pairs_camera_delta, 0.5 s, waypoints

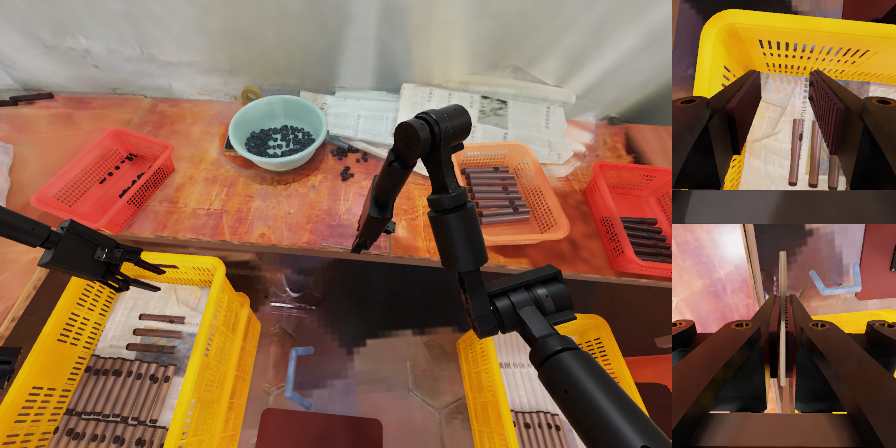R 51 57 747, -16 50 85, -18 84 -52, 3. L -442 136 751, 44 47 76, 2 84 -54, 36. Camera 751, 0 -53 -85

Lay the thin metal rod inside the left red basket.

R: position x=-94 y=+54 z=-41 rotation rx=+0.3 ry=-6.9 rz=-11.4 grip=-3 | L: position x=+176 y=-4 z=-50 rotation rx=+0.5 ry=+0.2 rz=-2.1 grip=+1
